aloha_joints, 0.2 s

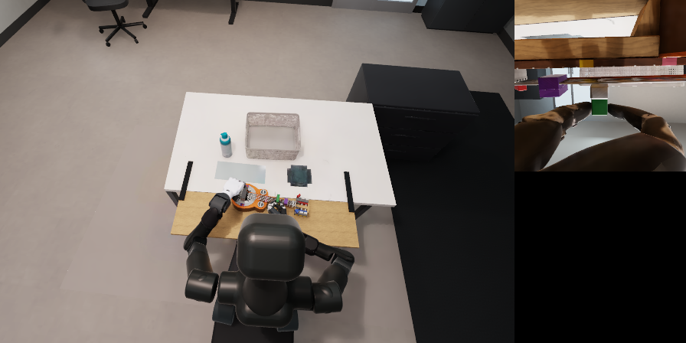R joints -34 -31 65 -9 -142 6 20, 461 -53 96, 97 -13 -22, 14 99 3, 13, tips -15 98 166, -15 138 176, -33 104 137, -39 104 115, -53 104 115. L joints -37 23 -18 -22 63 15 -66, 465 137 142, -3 -38 -92, 90 -41 14, 55, tips 41 99 150, 42 175 146, 50 116 106, 63 116 91, 86 113 82. Camera -88 29 1286, 52 3 -86, 8 -100 2
[-0.642, 0.408, -0.306, -0.376, 1.096, 0.265, -1.147, 0.92, 0.041, 0.099, 0.150, 0.042, 0.175, 0.146, 0.050, 0.116, 0.106, 0.063, 0.116, 0.091, 0.086, 0.113, 0.082, -0.590, -0.541, 1.127, -0.150, -2.476, 0.097, 0.343, 0.19, -0.015, 0.098, 0.166, -0.015, 0.138, 0.176, -0.033, 0.104, 0.137, -0.039, 0.104, 0.115, -0.053, 0.104, 0.115]

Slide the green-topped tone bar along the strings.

[-0.558, 0.445, -0.211, -0.467, 1.099, 0.248, -1.121, 1.00, 0.041, 0.100, 0.150, 0.042, 0.175, 0.146, 0.050, 0.116, 0.106, 0.063, 0.116, 0.091, 0.086, 0.113, 0.082, -0.602, -0.510, 1.133, -0.136, -2.483, 0.077, 0.353, 0.00, -0.015, 0.098, 0.166, -0.015, 0.138, 0.176, -0.033, 0.104, 0.137, -0.039, 0.104, 0.115, -0.053, 0.104, 0.115]
